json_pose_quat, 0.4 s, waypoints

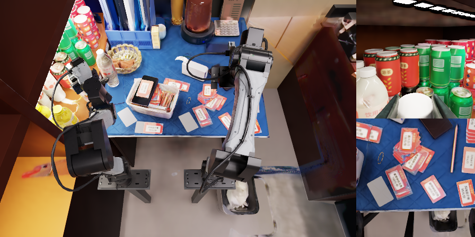R 268 -221 298, 45 0 -89, -2 -100 -1, 98. L 354 353 278, 67 72 19, 74 -68 0, 30. Camera -174 -39 869, 47 -1 -88, 0 -100 1
{"right": {"position": [0.268, -0.221, 0.298], "rotation": [0.002, -0.973, 0.008, -0.231], "gripper": 0.098}, "left": {"position": [0.354, 0.353, 0.278], "rotation": [0.310, -0.584, -0.255, -0.705], "gripper": 0.030}}

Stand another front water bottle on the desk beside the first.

{"left": {"position": [0.394, 0.260, 0.312], "rotation": [0.219, -0.550, -0.212, -0.778], "gripper": 0.000}}
